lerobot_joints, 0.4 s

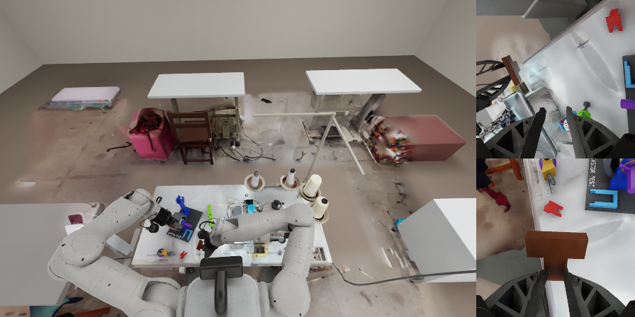R joints -5 -63 -8 -123 115 49 -33, 257 120 175, 4 47 -88, 96 -27 -10, 19. L joints -58 -42 87 -99 78 -42 56, 336 232 240, -16 -58 -80, 47 67 -57, 25. Camera -71 -56 1216, 66 -2 -75, -5 -100 -2
{"right_j1.pos": -4.7, "right_j2.pos": -62.7, "right_j3.pos": -8.2, "right_j4.pos": -122.9, "right_j5.pos": 114.5, "right_j6.pos": 49.2, "right_j7.pos": -32.6, "right_grip.pos": 23, "left_j1.pos": -57.9, "left_j2.pos": -41.7, "left_j3.pos": 87.1, "left_j4.pos": -98.7, "left_j5.pos": 78.0, "left_j6.pos": -41.8, "left_j7.pos": 56.0, "left_grip.pos": 30}

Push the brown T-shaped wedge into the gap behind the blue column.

{"right_j1.pos": -11.7, "right_j2.pos": -67.7, "right_j3.pos": -3.6, "right_j4.pos": -114.2, "right_j5.pos": 136.1, "right_j6.pos": 25.3, "right_j7.pos": -49.1, "right_grip.pos": 8, "left_j1.pos": -58.1, "left_j2.pos": -43.5, "left_j3.pos": 88.7, "left_j4.pos": -98.6, "left_j5.pos": 76.5, "left_j6.pos": -39.9, "left_j7.pos": 56.5, "left_grip.pos": 30}
